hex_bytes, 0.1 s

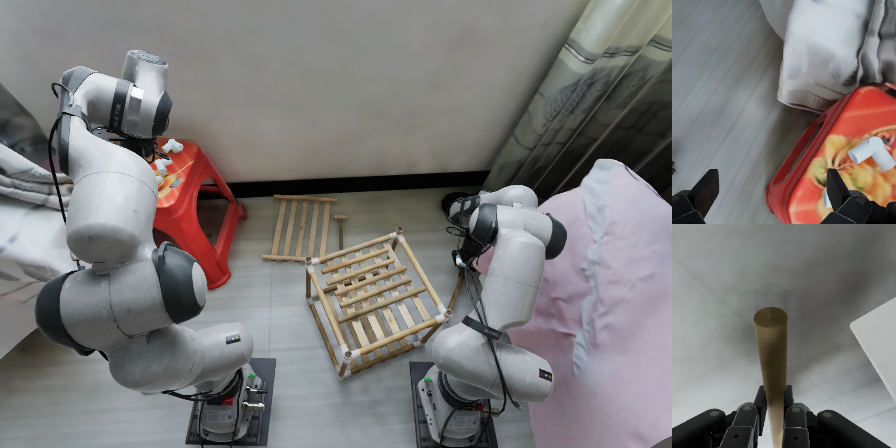R 538 1307 605, -16 80 -58, 87 -17 -47, 18. L -526 729 591, -44 87 -24, -48 0 87, 89. Camera 1345, 1 84 54, 100 -2 0

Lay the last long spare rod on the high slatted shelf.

7EC8067EA800800800FFF800800800800800800000
